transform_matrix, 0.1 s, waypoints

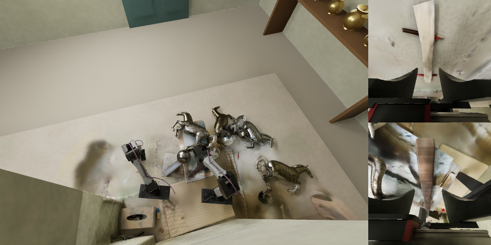R 207 -118 304, 21 -26 -94, -77 -64 1, 80. L 273 431 52, 15 4 -99, 28 -96 0, 61. Camera -163 3 1672, 47 3 -88, 7 -100 0
right matrix: 0.608 -0.765 0.212 0.207 -0.719 -0.644 -0.262 -0.118 0.337 0.007 -0.942 0.304; gripper: 0.080
left matrix: 0.947 0.282 0.152 0.273 0.279 -0.960 0.040 0.431 0.158 0.004 -0.987 0.052; gripper: 0.061

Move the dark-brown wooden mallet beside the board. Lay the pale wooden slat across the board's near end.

right matrix: 0.608 -0.769 0.199 0.207 -0.720 -0.639 -0.269 -0.118 0.334 0.020 -0.942 0.282
left matrix: 0.948 0.278 0.157 0.271 0.275 -0.961 0.040 0.433 0.162 0.005 -0.987 0.034; gripper: 0.062
